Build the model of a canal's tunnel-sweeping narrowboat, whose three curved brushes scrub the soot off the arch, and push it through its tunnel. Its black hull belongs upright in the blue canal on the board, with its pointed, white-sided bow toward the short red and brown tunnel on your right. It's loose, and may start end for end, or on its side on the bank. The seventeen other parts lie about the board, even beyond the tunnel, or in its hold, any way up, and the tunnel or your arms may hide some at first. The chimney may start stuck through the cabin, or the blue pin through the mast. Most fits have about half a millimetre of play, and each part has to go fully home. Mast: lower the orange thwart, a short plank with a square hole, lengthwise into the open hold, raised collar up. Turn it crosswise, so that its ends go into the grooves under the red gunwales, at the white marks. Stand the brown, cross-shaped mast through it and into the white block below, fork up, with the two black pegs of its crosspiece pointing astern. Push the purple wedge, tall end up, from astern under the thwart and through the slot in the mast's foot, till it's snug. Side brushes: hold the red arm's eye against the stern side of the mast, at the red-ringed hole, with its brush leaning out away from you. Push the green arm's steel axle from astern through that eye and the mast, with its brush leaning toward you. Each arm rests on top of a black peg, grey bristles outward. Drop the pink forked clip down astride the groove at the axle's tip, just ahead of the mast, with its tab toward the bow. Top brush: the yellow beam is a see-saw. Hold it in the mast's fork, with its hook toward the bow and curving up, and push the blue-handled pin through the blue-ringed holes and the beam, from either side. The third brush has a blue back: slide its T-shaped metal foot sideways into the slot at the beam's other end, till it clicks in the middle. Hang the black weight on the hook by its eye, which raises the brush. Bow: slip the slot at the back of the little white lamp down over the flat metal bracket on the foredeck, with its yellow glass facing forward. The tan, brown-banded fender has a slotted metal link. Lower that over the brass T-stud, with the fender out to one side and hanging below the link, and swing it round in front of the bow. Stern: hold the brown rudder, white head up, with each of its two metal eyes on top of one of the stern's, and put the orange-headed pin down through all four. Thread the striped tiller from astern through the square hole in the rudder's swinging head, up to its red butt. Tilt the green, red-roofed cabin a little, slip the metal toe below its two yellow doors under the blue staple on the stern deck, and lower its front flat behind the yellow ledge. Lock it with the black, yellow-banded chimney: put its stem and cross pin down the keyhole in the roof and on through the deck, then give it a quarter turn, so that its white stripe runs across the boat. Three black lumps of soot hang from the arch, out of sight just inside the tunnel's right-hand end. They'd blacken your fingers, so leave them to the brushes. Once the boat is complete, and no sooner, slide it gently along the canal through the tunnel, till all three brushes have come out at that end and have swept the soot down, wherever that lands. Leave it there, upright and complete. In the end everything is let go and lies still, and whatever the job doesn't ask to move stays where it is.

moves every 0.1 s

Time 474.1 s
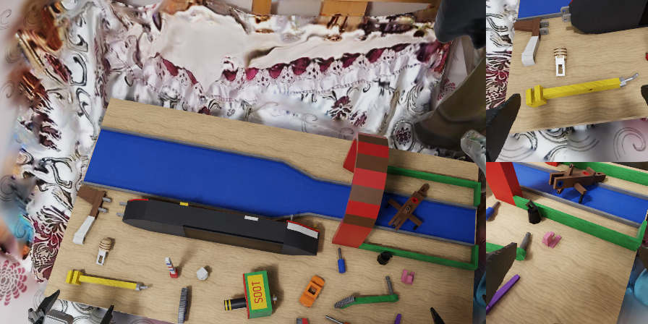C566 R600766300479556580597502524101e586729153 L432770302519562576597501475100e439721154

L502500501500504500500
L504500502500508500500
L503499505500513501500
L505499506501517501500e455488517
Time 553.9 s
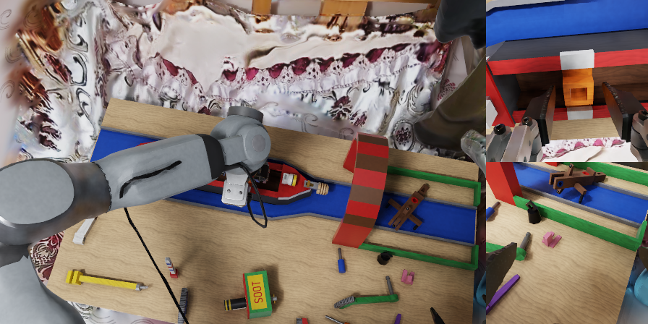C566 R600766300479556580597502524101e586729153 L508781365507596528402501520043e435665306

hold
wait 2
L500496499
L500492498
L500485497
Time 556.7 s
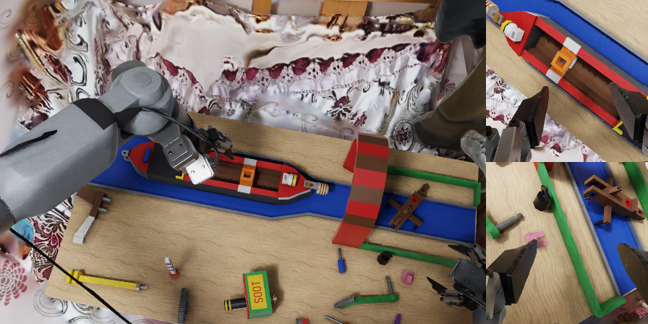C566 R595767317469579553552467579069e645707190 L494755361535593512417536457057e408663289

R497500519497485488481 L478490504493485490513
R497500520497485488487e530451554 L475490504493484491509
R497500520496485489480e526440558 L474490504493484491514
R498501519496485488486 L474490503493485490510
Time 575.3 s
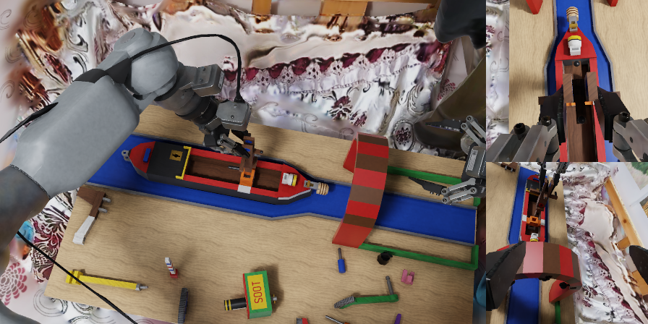C566 R571707346427549548528458586089e657672226 L508749366548587493481502402023e417676298

L499506500499500501490
L500508499e506495503
L501508498498501501490e507494504
L499506500
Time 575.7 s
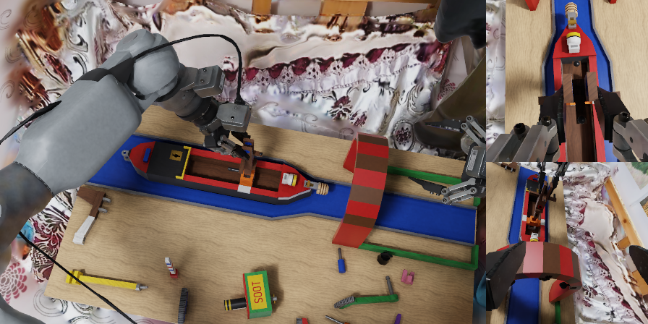C566 R571707346427549548528458586089e657672226 L508752366548587491481500402023e418675299

L500502500
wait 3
L500503499
L500505499
L500506499
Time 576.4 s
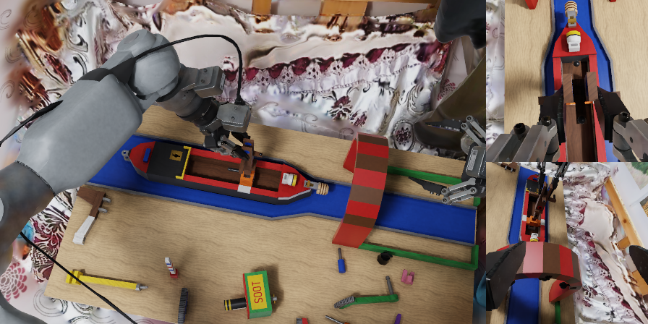C566 R571707346427549548528458586089e657672226 L508753366547588491481500402023e419675299

L500508499
L500505499
L500503499e502497501
hold
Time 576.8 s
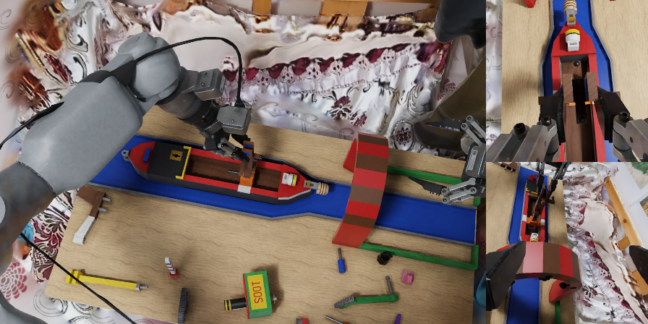C566 R571707346427549548528458586089e657672226 L508754366548587490481500402023e419675299

hold
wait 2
L500502500
L500503500
L500504500
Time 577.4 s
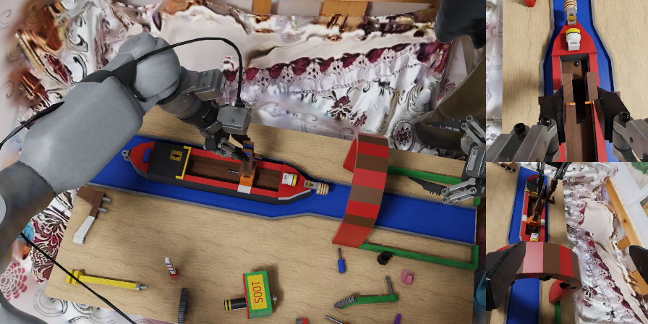C566 R571707346427549548528458586089e657672226 L508754366547588491480500402023e419675299

L500505500
L500507500
L499508500
L499509499e502498501
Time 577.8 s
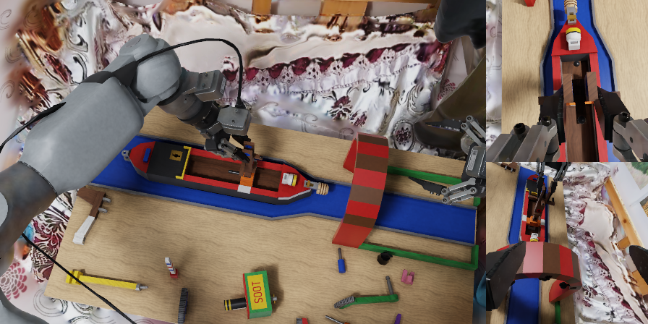C566 R571707346427549548528458586089e657672226 L508755366548587491480500402023e419675299

L499509499e502497501
L498511500
L499506500
L500507500
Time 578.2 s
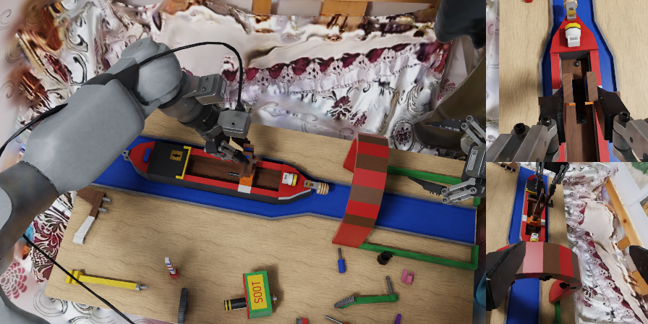C566 R571707346427549548528458586089e657672226 L508758366547588491480500402023e420675299

L500506499
L499507499
L499507500
L499509499
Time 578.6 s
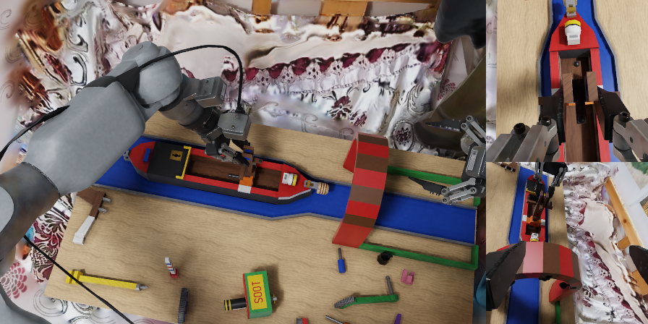C566 R571707346427549548528458586089e657672226 L508760366547588491480500402023e420676300

L499506499
L499505499
L500505500
L499505500
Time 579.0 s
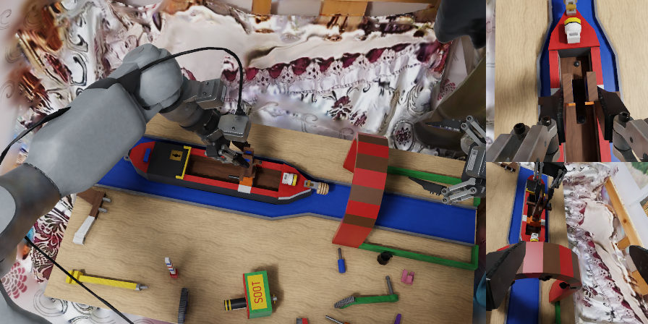C566 R571707346427549548528458586089e657672226 L508762366547588491480500402023e420677300

L499503500
L499502500e502496501
L499502499
hold
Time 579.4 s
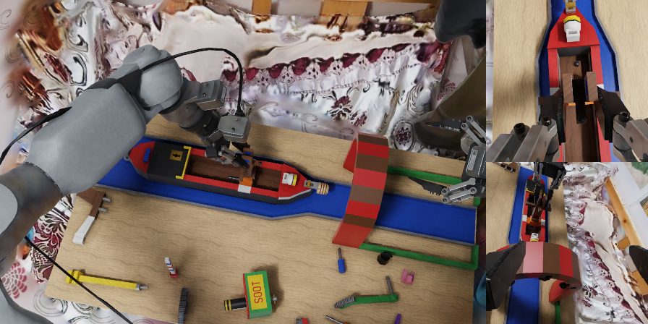C566 R571707346427549548528458586089e657672226 L508762366547588491480500402023e421676300

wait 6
L500501500
L500502501
L500503501
L500504500
L501505499
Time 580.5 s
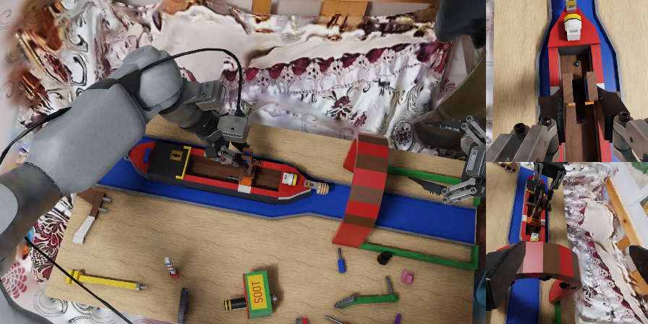C566 R571707346427549548528458586089e657672226 L508763366547588491481500402023e421676300

L501505499
L501505500
L501506500
L501507499
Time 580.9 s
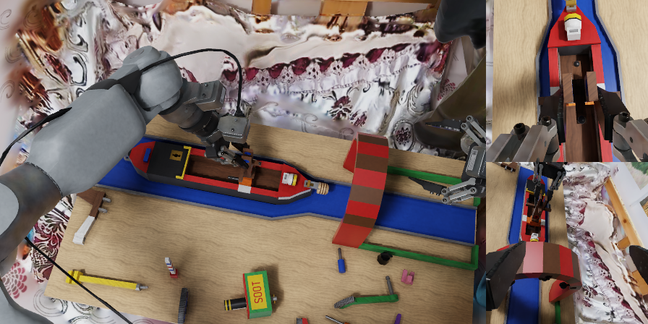C566 R571707346427549548528458586089e657672226 L508763366548587491480500402023e421676300

L501507499
L501507499
L500500500
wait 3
L501499500
L501497500500500499490
L501497500
L501497500
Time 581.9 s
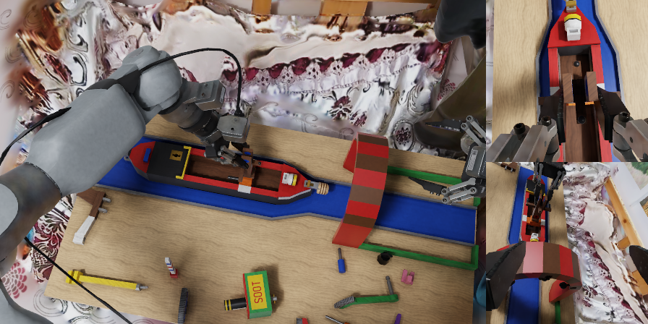C566 R571707346427549548528458586089e657672226 L508763366548587491481500402023e421676300

L502498500
L501498500
L501498500
L501498500
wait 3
L501501501
hold
L501502500
L501502500
L501502499
L501502499
L500503499
L499502499
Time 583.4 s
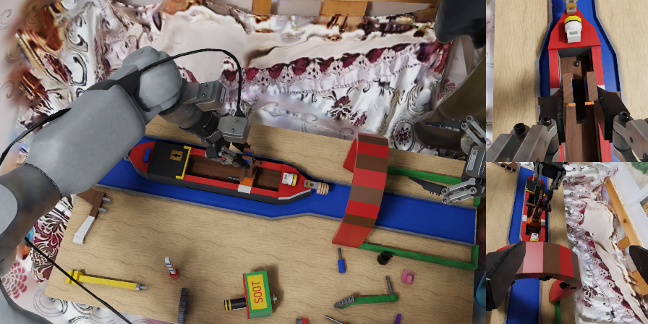C566 R571707346427549548528458586089e657672226 L508763366548587491481500402023e420676300

L499502499
L498501500
L498501500
L498502501
L499502501
L500502501
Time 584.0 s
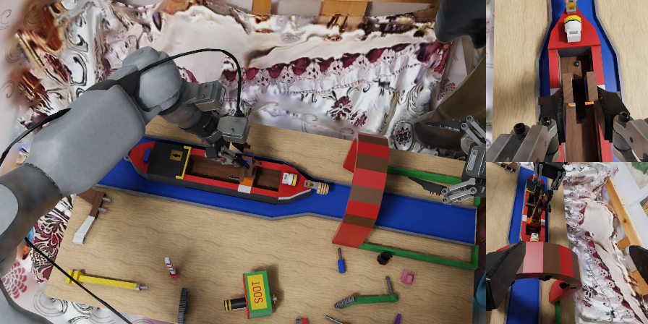C566 R571707346427549548528458586089e657672226 L508763366548587491480500402023e420676300

hold
L500501501
L501501500
hold
L500501499e502495501
L500502498e501495501
L499502499
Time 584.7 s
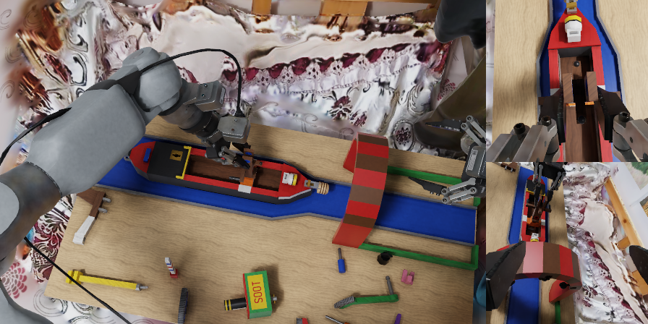C566 R571707346427549548528458586089e657672226 L508763366549587491481500402023e421675300

L499503500
L499504500
L499506500
L499506500
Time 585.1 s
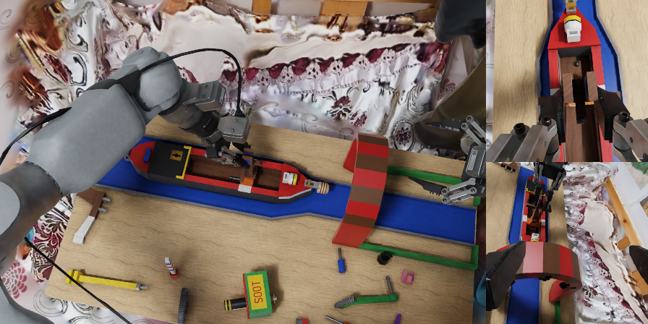C566 R571707346427549548528458586089e657672226 L508763366549587491480501402023e421675300

L499506500
L499506499
L499506499
L499506499
L499506499
L499506499
L499506499
L499506499
L499506499
L499505499
L500504499
L500501500
L500499500
L500498500
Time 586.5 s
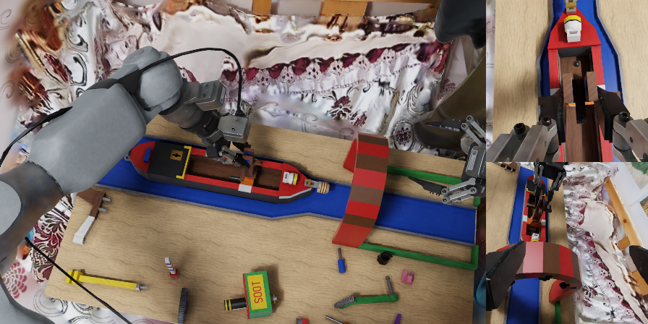C566 R571707346427549548528458586089e657672226 L509763366549587491481500402023e421675300

L500497500
L500497500
hold
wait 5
L500501500499500499490
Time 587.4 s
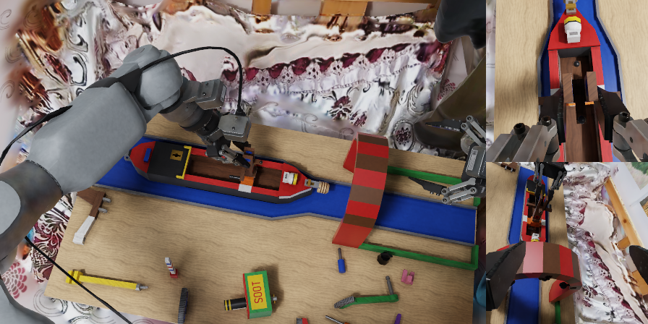C566 R571707346427549548528458586089e657672226 L509762366548587491480500402023e421675300

L500502500
L499503500
L500503500
L500502499
L500502499
L500502499
L499502499
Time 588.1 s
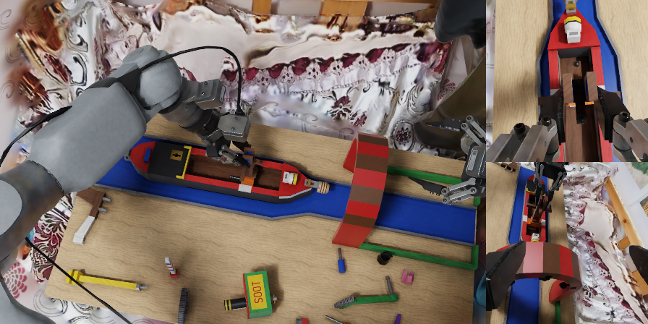C566 R571707346427549548528458586089e657672226 L509763366549587490481500402023e421675300

L498501499
L498500500
L499501500
L499501501
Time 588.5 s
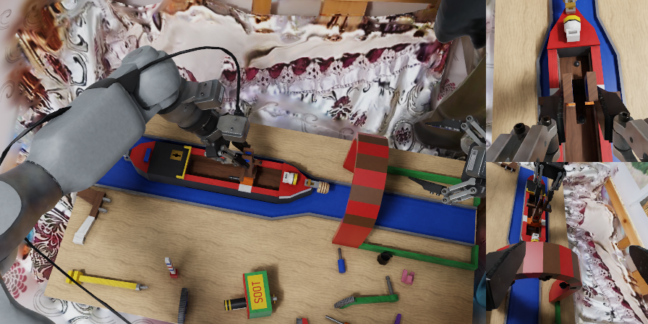C566 R571707346427549548528458586089e657672226 L508763366549587490481500402023e421675300

L500501501
L501500501
L502500500
L502500500
L502500500
L503500499
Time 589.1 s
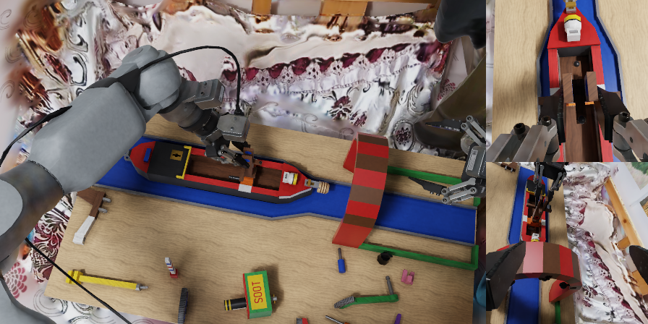C566 R571707346427549548528458586089e657672226 L508763366549587490481499402023e422676300

L502500498
L501500498
L500500498
L499500498
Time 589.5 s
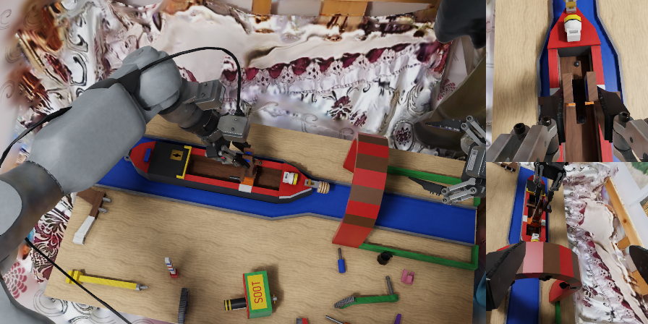C566 R571707346427549548528458586089e657672226 L508763366549587490481500402023e421676300

L499500498
L498501499
L498501500
L498501501e502495501
L499501502e503495501
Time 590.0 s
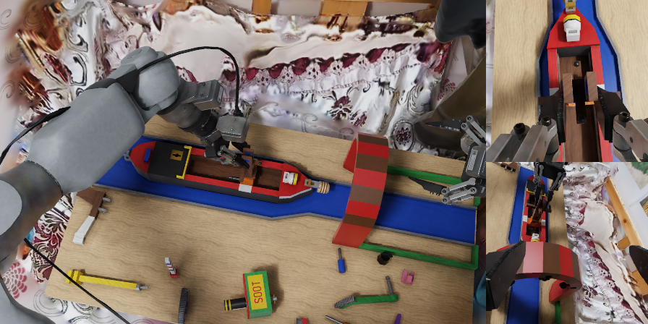C566 R571707346427549548528458586089e657672226 L508764366549586490481500402023e421675300

L500501502
L501500501
L501501500
L501502500
L501503500
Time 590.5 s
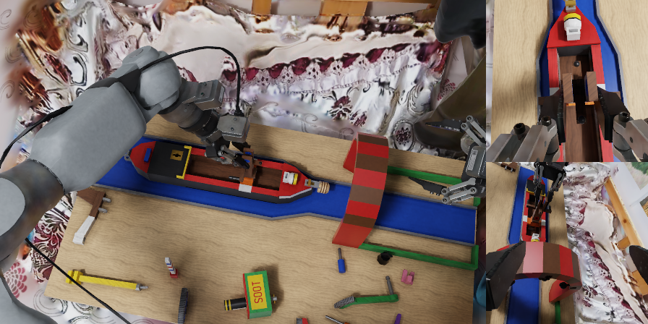C566 R571707346427549548528458586089e657672226 L508764366549587490481500402023e422675301

L501503500
L500503499
L500502499
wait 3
L500501500500500500514
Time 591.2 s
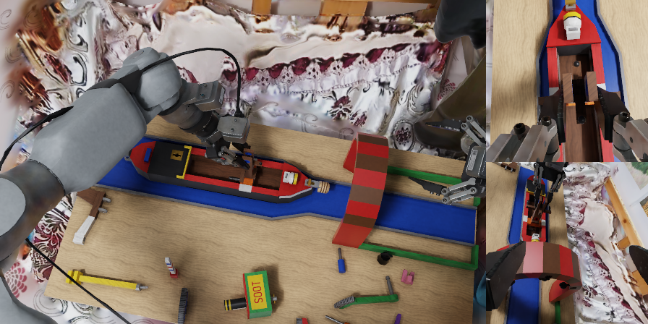C566 R571707346427549548528458586089e657672226 L508765366549587490481500402023e422675301

L500501500500500500514
L500500500500500500512
hold
hold
